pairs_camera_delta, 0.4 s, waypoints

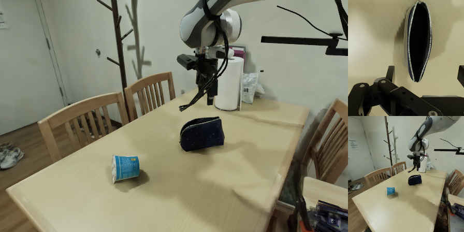R 122 -60 822, 2 89 45, -25 -43 87, 87. Camera 538, -2 -89 -46

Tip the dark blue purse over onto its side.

position x=-1 y=+23 z=+13 rotation rx=-0.1 ry=+0.3 rz=+0.2 grip=+1
